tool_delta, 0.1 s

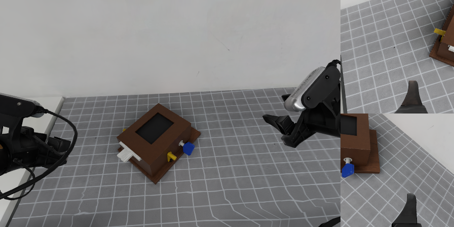R 225 309 277, -36 58 73, 73 -31 61, 58. L -256 331 217, 5 76 65, 96 15 -24, 45. Camera 597, -2 75 66, 100 3 0

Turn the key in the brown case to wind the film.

R496513480495497502501 L500500500500500500501
